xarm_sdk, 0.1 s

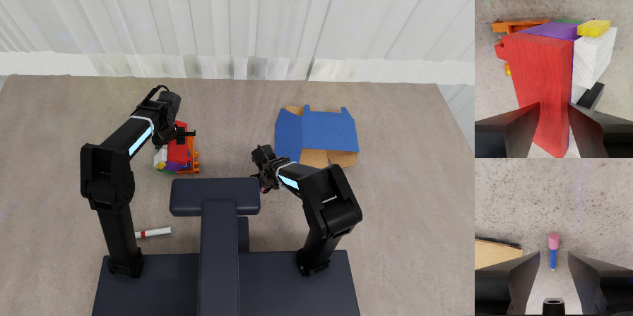R 296 -145 43, 25 3 -97, -14 99 -1, 34. L 428 176 130, 25 6 -97, -4 100 6, 29. Camera -97 -32 945, 49 -2 -87, -2 -100 1
right.set_servo_cartesian([296.0, -145.0, 42.8, -179.6, 14.5, -171.8])
right.set_gripper_position(342)
left.set_servo_cartesian([428.1, 176.3, 130.3, 176.7, 14.6, -178.7])
left.set_gripper_position(296)

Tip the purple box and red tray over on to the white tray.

right.set_servo_cartesian([296.0, -145.1, 42.6, -179.6, 14.4, -171.8])
right.set_gripper_position(346)
left.set_servo_cartesian([428.8, 157.1, 125.2, 165.0, 13.9, -180.6])
left.set_gripper_position(285)
